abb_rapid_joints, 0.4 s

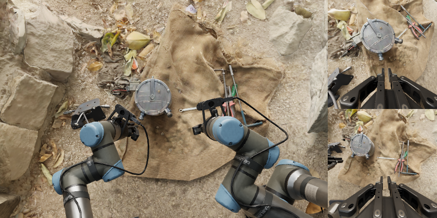R joints -45 -72 -112 -80 86 45, 381 -137 300, 14 0 -99, 0 -100 0, 17. L joints -82 -89 -123 -59 69 57, 452 134 162, 4 -38 -92, -76 -61 22, 14. Camera 352 33 1439, 11 -3 -99, -25 -97 0
T_ROB_R: MoveAbsJ [-44.6,-71.8,-112.4,-80.2,85.7,44.9], vmax, fine, tool0;
T_ROB_R: g_MoveTo 17.0;
T_ROB_L: MoveAbsJ [-81.8,-88.9,-122.6,-59.1,69.1,57.4], vmax, fine, tool0;
T_ROB_L: g_MoveTo 14.4;

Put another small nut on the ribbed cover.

T_ROB_R: g_MoveTo 16.7;
T_ROB_L: MoveAbsJ [-89.2,-90.2,-134.5,-44.5,67.5,71.1], vmax, fine, tool0;
T_ROB_L: g_MoveTo 14.5;
